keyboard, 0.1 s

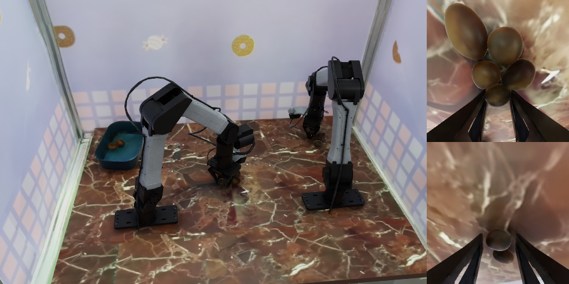R 404 923 1189, 1 100 -2, 38 1 92, 53. L 36 926 906, -2 100 -1, 79 1 -61, 39. Camera 944, 0 63 77, 100 0 0

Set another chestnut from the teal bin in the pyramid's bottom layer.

L> a1 w2 x5
